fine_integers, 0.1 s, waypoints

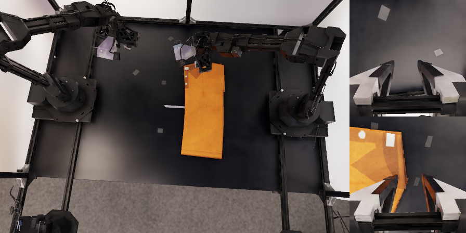R 216 -54 50, 23 12 -97, 93 26 25, 35. L 207 250 120, 9 0 -100, 16 99 1, 35. Camera -283 21 928, 26 1 -97, 6 -100 1
21644,-5404,4954,18191,23997,3512,3460,20715,25037,12006,2412,30433,59,3511

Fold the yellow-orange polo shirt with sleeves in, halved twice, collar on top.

21272,-4640,3715,17464,24837,3877,3608,20732,25091,11975,2367,30380,267,3604
